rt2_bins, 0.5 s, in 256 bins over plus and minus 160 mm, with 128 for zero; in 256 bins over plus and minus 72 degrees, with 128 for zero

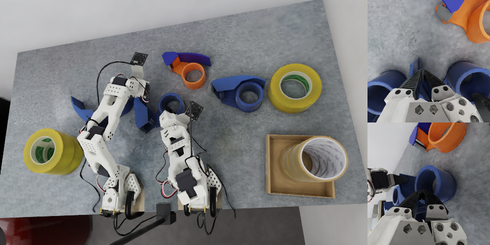R 195 -45 49, 76 28 -59, -32 -62 -71, 0. L 268 26 49, 25 -9 -96, -34 -94 0, 0. Camera -19 -200 700, 26 18 -95, -4 -98 -19

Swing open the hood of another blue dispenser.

0 128 128 128 128 128 128 255 126 132 128 128 128 131 255
